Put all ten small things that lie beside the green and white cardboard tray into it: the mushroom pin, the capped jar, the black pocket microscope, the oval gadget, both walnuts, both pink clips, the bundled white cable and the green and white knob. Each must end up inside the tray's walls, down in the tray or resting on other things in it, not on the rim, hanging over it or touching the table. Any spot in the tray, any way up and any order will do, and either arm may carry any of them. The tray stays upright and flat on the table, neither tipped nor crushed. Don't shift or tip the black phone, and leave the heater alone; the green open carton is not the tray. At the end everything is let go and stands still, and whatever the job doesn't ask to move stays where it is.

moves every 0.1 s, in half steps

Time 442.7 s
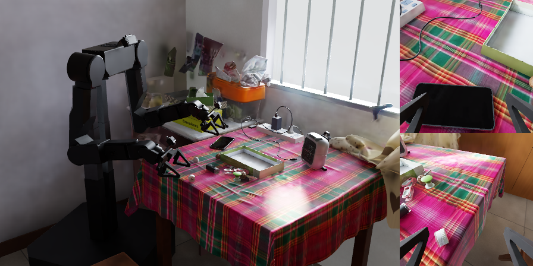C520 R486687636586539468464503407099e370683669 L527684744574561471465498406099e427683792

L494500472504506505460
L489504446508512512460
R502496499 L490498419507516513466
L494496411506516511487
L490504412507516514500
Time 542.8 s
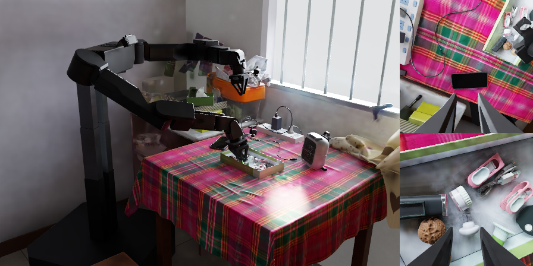C520 R548697690533594494538481409035e463631661 L550637744518598491454500411027e500587813

R498392501
R492374496502500495500
R472388499504498494500
R458408507504496494500
R469450509504494494500
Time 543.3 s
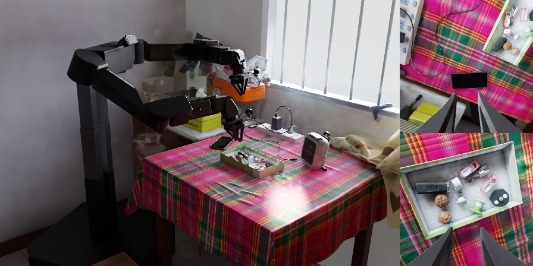C520 R542673689534594493537479410035e460628649 L550637744518598491454500411027e500587813

R487482507505496496500
R494502502
R496504499
R497504499
R497506499
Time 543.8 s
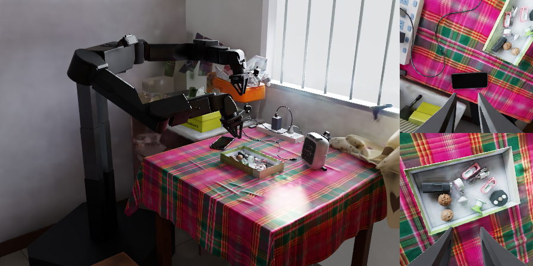C520 R542671689535593494538480410035e460628648 L550637744518598491454500411027e500587813

R497506497
R495508498
R497506497
R497504497
hold
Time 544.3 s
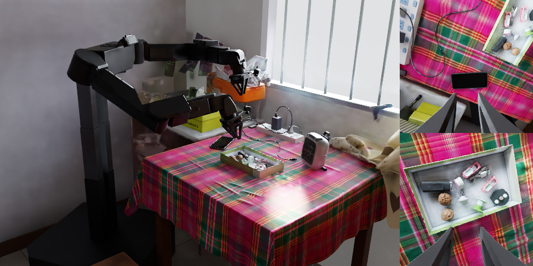C520 R541672689535594495538481410035e459629647 L550637744518598491454500411027e500587813

hold
hold
hold
hold
hold
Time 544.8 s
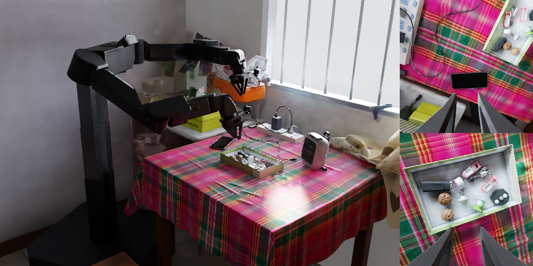C520 R541672689535594495538481410035e459629647 L550637744518598491454500411027e500587813

hold
hold
hold
hold
hold
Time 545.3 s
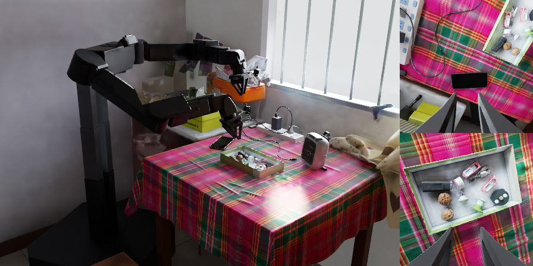C520 R541672689535594495538481410035e459629647 L550637744518598491454500411027e500587813

done
